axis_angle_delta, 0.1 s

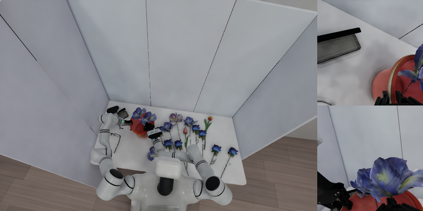R 477 140 184, 86 44 -26, 41 -90 -17, 0. L 473 270 157, 35 -31 -89, 16 -91 38, 21. Camera -92 32 1361, 53 2 -85, 5 -100 1

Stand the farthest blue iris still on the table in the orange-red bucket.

right position: -0.2 0.1 -0.1; rotation: 0.28 0.84 0.46 0.4; gripper: 0.0
left position: 0.0 0.0 0.0; gripper: 0.0
